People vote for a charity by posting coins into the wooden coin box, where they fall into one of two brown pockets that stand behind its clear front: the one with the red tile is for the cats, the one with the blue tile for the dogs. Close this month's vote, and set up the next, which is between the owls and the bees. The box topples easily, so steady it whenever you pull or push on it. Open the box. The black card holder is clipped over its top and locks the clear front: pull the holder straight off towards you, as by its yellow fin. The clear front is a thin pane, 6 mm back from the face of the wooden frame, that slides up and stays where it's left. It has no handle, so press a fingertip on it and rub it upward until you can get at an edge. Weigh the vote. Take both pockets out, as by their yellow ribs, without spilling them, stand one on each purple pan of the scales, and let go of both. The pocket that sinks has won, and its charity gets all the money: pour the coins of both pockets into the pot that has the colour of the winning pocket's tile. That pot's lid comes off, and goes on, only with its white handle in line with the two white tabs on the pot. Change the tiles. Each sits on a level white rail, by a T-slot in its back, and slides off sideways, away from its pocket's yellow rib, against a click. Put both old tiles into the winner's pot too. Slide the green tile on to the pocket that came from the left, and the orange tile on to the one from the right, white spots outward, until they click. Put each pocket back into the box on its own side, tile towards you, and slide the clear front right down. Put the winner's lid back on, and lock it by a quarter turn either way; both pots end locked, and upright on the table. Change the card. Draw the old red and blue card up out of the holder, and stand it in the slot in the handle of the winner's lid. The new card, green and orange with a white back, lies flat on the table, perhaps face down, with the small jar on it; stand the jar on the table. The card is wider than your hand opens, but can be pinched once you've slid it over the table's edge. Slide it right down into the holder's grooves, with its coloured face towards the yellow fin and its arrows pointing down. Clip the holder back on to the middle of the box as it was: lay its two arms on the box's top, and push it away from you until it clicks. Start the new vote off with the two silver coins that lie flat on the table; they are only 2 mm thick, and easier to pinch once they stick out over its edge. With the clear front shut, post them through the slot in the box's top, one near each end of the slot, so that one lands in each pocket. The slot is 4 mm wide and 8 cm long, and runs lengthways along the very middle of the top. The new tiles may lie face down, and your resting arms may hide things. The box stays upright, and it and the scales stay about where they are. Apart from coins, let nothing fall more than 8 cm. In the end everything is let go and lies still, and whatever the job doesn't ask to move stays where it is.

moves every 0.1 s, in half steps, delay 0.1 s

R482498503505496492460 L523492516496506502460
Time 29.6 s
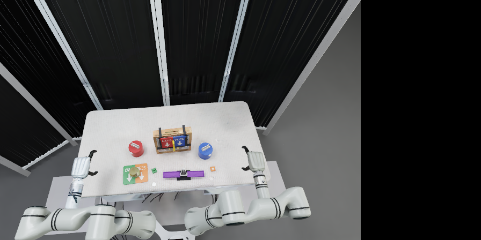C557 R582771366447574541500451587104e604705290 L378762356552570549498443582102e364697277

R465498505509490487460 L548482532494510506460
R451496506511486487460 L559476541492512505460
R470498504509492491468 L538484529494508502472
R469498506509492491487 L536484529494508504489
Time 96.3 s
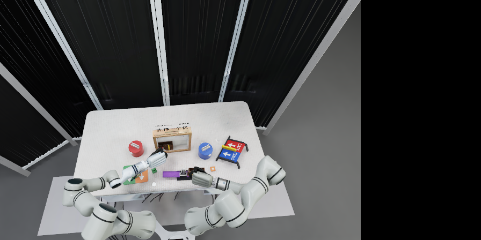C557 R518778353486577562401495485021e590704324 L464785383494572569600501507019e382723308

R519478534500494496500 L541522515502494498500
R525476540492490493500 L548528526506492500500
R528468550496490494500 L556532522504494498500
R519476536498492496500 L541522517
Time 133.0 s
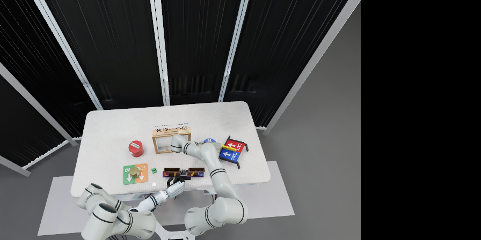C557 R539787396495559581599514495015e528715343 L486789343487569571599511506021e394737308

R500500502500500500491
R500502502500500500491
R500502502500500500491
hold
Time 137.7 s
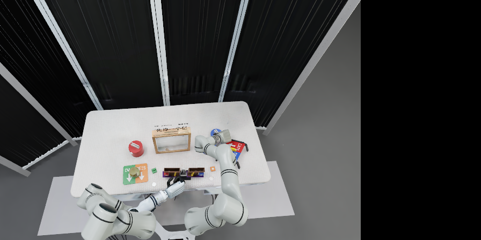C557 R554800421461558572591514538014e547719343 L486789343487569571599511506022e394737308

R500506498
hold
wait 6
R500500500500498500521 L476484504492500497500
R500500500500498500521 L451468510483502493500
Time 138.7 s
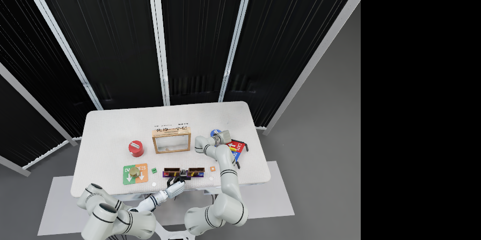C557 R554801421461558571591514539015e547720343 L485788343489571569599510506022e391733309

R500500500500500500511 L436462517481502492500
L434462517484502495500
L434462517484504495500
L436462517484504495500
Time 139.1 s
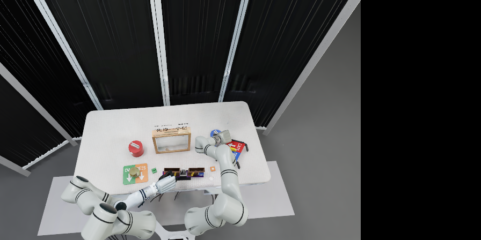C557 R555801421461558571591514539024e548719343 L473781345495583556600503504022e381716312

R496482498500498500491 L434464521490504497500
R494460496502496500491 L432468521494506500500
R502450498 L432472519496506500500
R496458494504490498500 L432478523500506500500
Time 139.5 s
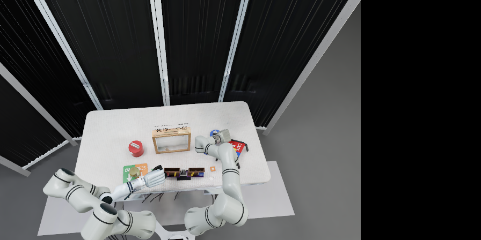C557 R553795421459558570590513541021e552715344 L460774348500588548600499501022e376698312

R483466489506480498500 L430482523502506502500
R483470487506478496500 L430482523504506502500
R485470489506478496500 L432484523506508502500
R481470486508476497500 L430488523506508502500
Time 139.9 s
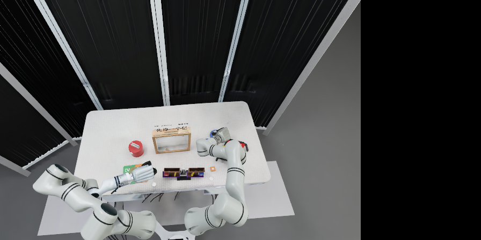C557 R548788418449555566582511556021e558709344 L446771352502588548600499497022e375687312

R483470487508478497500 L432488523506508500500
R483470487508478497500 L432488521506508500500
R481470488508476497500 L432488521506508502500
R481472486506476494500 L432490521504506502500
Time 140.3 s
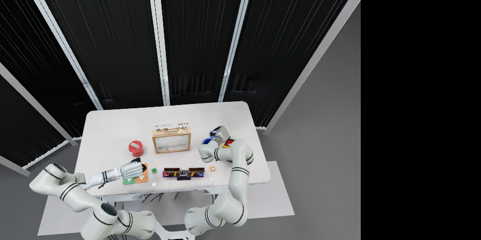C557 R543782415439553559572506570021e564704343 L432769357505586550600499492022e375685311

R481470486508476497500 L432490521504506500500
R479470488508476499500 L430490519504506500500
R481472486508478497500 L432492517504506500500
R473466484510472497500 L463496509
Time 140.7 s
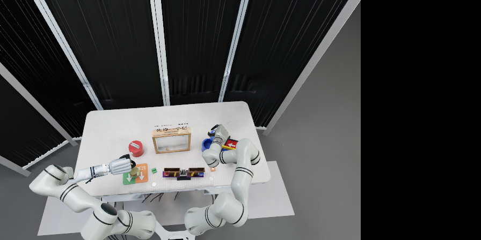C557 R538776412430551550559500581020e569700341 L418767361506585552599500488022e375686311

R469460482510466495500 L492500499
R467458481510464495500 L502500496
R466458479510464497500e536476477
R466458479512464497500e536476475
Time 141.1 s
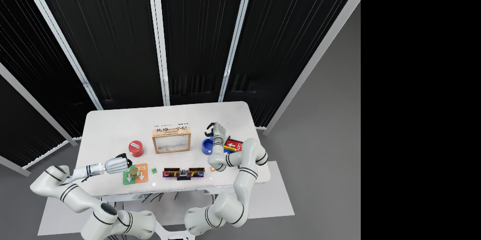C557 R531768408421550535536492593020e575694338 L417767362506585553599500488022e374688310

R466456479512464497500
R466462475512464495500
R470464474513466493500
R475474464515470489500
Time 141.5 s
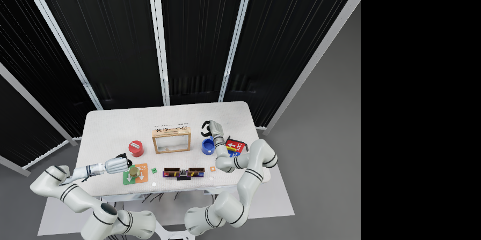C557 R523760404416550518511482598020e580690333 L417767361507585553599500488022e374688310

R479480458517472487500
R485490455517476485500
R491494459519482485500
R493496463515488489500
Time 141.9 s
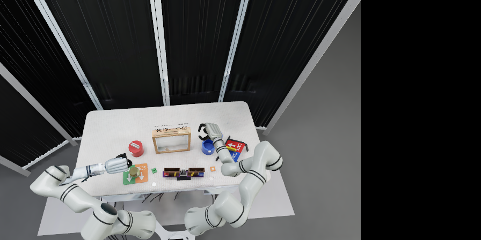C557 R520757395419557511491469595020e583689331 L417767361507585553599500487022e374688310

R496500480506494494500
R497498484506494496500
R497500482508494495500
R497500482506494494500
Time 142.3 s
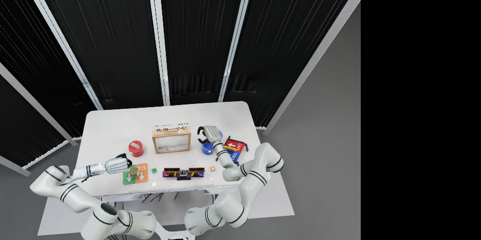C557 R519757391421561510485464592020e585691330 L417767361507585553599500488022e374688310

R497500484506494496500
R499500484506494496500
R499500484504496494500
R497498486506496494500
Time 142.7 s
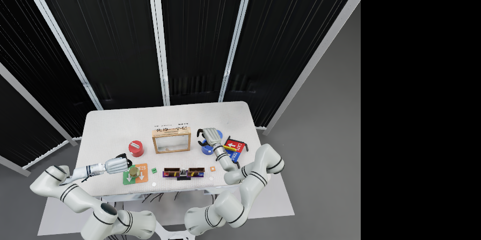C557 R519757388423563509480462590020e586693329 L417767361507585553599500488022e374688310

R497498490
R500502496
hold
hold
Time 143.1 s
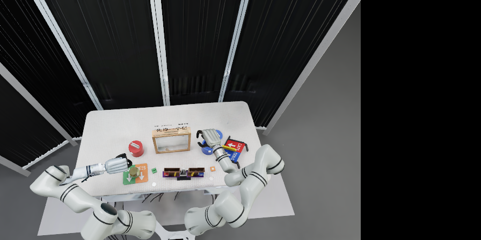C557 R518757386423564510478460589020e586694329 L417767361507585553599500488022e374688310

hold
R496498476511490493500
R490496451519482483500 L500500502
R487498441523480482500
R487496441523478484500
R487498441523478482500
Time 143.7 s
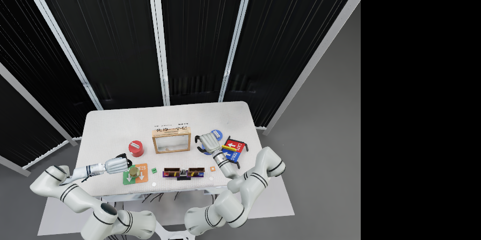C557 R516756376431572510460450577020e588696327 L417767361507585552599500488022e374688310

R489498441523478482500
R487496439523478484500
R489496441523480482500
R487498441523478482500
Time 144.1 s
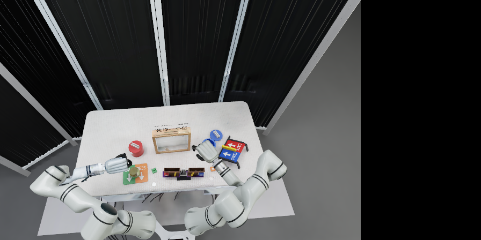C557 R513756364440579514441445560020e589699325 L417767361507585553599500488022e374688310

R487498441523478482500
R489498441523478482500
R487496441521478484500
R489496441522478482500
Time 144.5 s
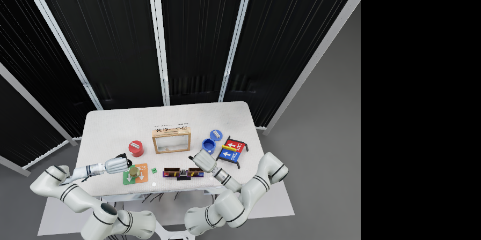C557 R511755351449584520426446539020e591700324 L417767361507585553599500488022e374688310

R489498441524478480500
R489498441523478482500
R487498439522478482500
R484508451522482480500
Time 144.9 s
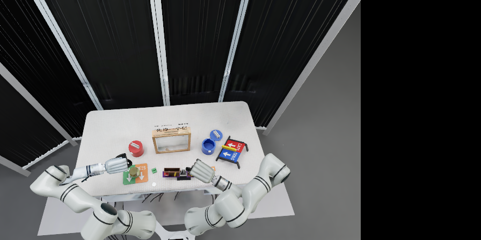C557 R508754339458586528414452517020e592700323 L417767361507585553599500487022e374688310

R479518462524484480500
R469540488523490482500
R461554507522496482500
R471546512515500485500e494546498
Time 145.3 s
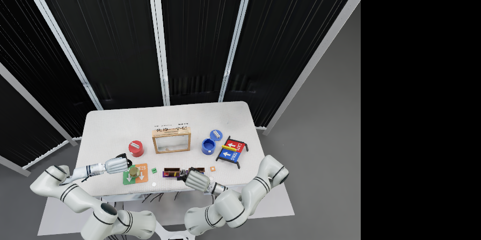C557 R503762336469586541407464503020e591705322 L417767361507585553599500487022e374688310

R471544512513500487500e492548495
R468554520519500485500
R467552517517500485500
R467550517517502485500
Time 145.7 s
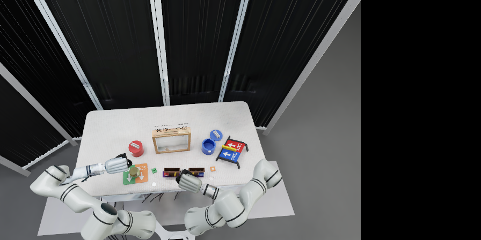C557 R497772340478582552403475499020e588716322 L417767361507585553599500487022e374688310

R467552517517502485500
R469550516515500487500
R481528509509500493500
R485522507506500494500
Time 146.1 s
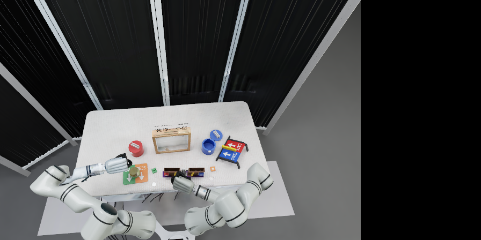C557 R491781343485578561401483497020e583725322 L417767361507585553599500488022e374688310

R483524511509500493500
R483526509509500493500
R485520507506500494500
R490516505506500496500
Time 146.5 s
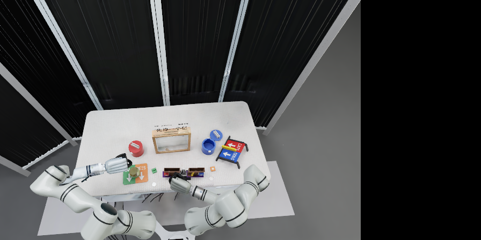C557 R488785344489575565401489496020e581729322 L417767361507585553599500488022e374688310

R492512505504500496500
R492510505504500496500
R492510505504500496500
R492512503504500496500
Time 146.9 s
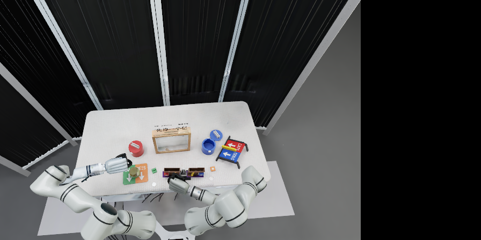C557 R487788345491573568400491496020e579732321 L417767361507585553599500488022e374688310

R494510504
R498504502
hold
hold
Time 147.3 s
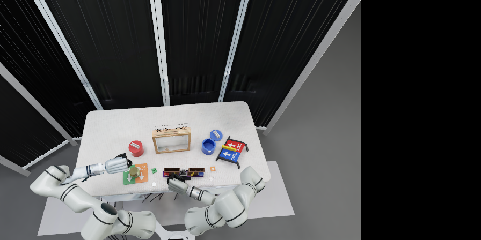C557 R486789346491572569400492496020e578733321 L417767361507585553599500488022e374688310

hold
R497502510
R497504516
R497504516502500498500
R497502512
R497502512
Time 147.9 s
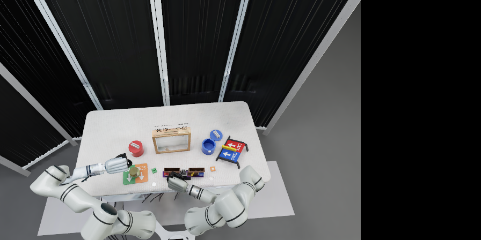C557 R486789348492572569400493496020e577732322 L417767361507585553599500488022e374688310

R499504512
R499504508
hold
R500500504500500500483
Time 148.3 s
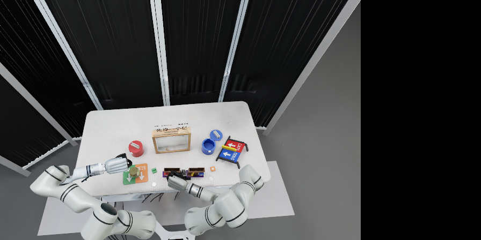C557 R486790350492572569400493496020e577732323 L417767361507585553599500488022e374688310

R500502506500500500483
R500502504
hold
hold
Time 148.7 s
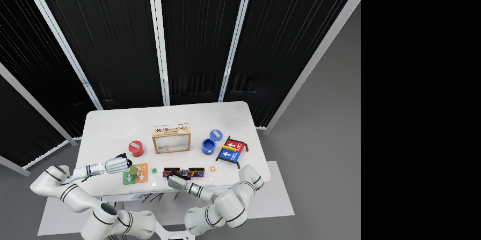C557 R486790350492572569400493496006e577732323 L417767361507585553599500488022e374688310

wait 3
R500482502
R500462502
R501446516
R504444530
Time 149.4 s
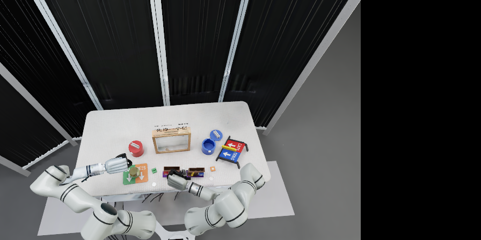C557 R485784351492572569400493496006e579727325 L417767361507585553599500488022e374688310

R529454536505504490499
R552466532507506485499
R558476527505506484499
R560476527507506483499
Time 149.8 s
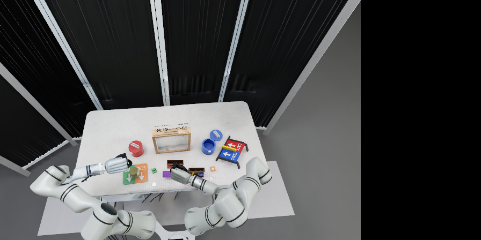C557 R494776358500570572400501499006e584716327 L417767361507585553599500488022e374688310

R562476525508506481499
R564476525508506481499
R537486515505504488499
R539486515503504488499
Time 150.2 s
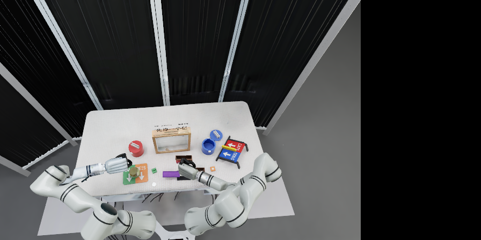C557 R505772363511565575401513504006e588705326 L417767361507585553599500488022e374688310

R553478518505504486499
R566474527507506483499
R537484515505504488499
R537484515505504488499
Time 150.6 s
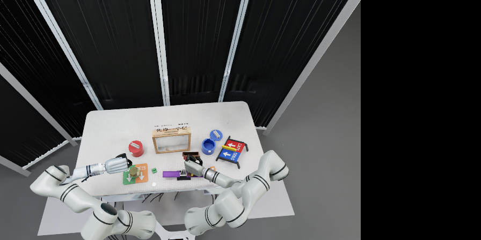C557 R515769367520561576403523508006e591695324 L417767361507585553599500488022e374688310

R551480518505504484499
R564476525507506483499
R537484515505504490499
R537484515505504488499
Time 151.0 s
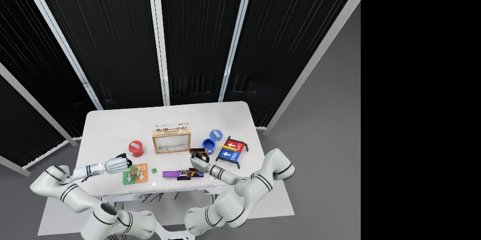C557 R525765371528556578406532512006e591686321 L417767361507585553599500488022e374688310

R551478520505506484499
R564474525508506481499
R537484513503504488499
R539490515505504488499
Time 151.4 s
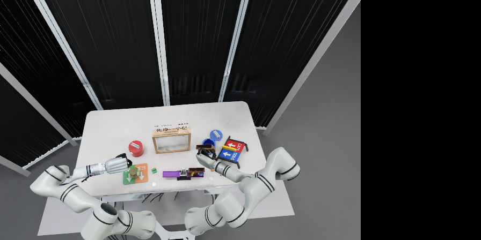C557 R534761375537550578410541517006e591679319 L417767361507585553599500488022e374688310

R552488524507506483499
R560486527508506481499
R556500530508506481499
R555514534508508479499
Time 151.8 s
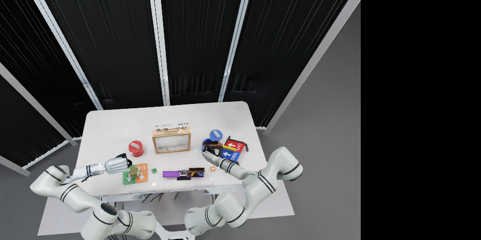C557 R545760380546540579417551522006e591675318 L417767361507585553599500488022e374688310

R542518527505506484499
R532530527505506486499
R530544530505506482499
R528546530503506484499
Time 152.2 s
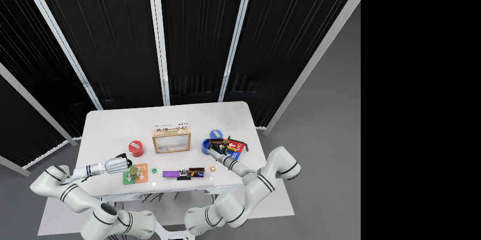C557 R554766387554529579426560529006e591679320 L417767361507585553599500488022e374688310

R515526517503504492499
R511522513502504494499
R513524515505502492499
R513526515503502492499
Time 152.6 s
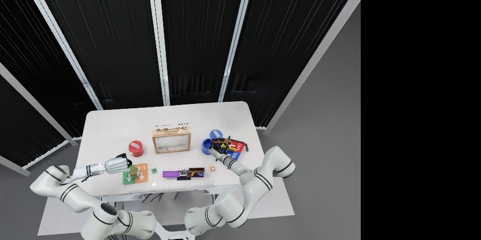C557 R557772391558524578431565532006e590686323 L417767361507585553599500488022e374688310

R509522511502504494499
R507516511
R505512508502502496499
R505510508
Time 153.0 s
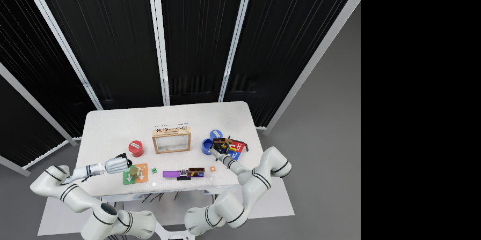C557 R559776393560520577434567534006e589690325 L417767361507585553599500488022e374688310

R504510506500500498499
R506510506502500496499
R504512506
R504506502
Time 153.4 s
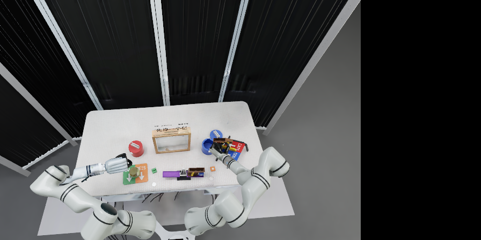C557 R560778394561518577435568535006e589692326 L417767361507585553599500488022e374688310

hold
hold
hold
R496496498503502484499
R490494497506502468499
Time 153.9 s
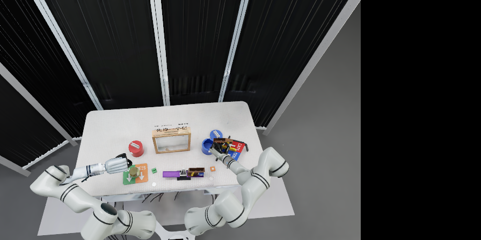C557 R560777394562513578440571536006e587693327 L417767361507585553599500488022e374688310

R484496495506504468499
R486496495508504469499
R486496495506502470499
R486496495506502470499
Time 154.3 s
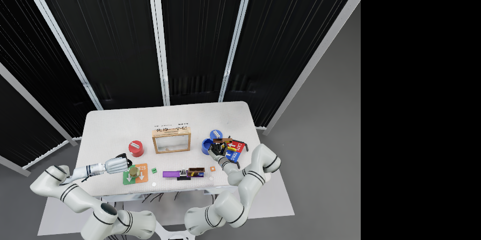C557 R557776393563493577459581541006e581696333 L417767361507585553599500488022e374688310

R484494497508502471499
R482496495506502472499
R484496495506500474499
R484496495506500474499
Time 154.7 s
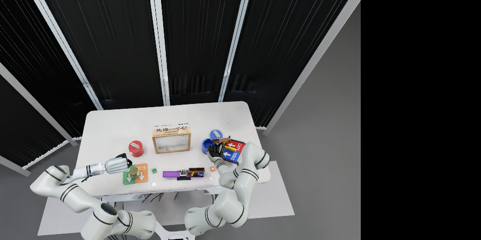C557 R554775393560475576477586546006e573701338 L417767361507585553599500488022e374688310

R484496497504500472499
R482496499502500472499
R482496503496498476499
R481494507492496475499
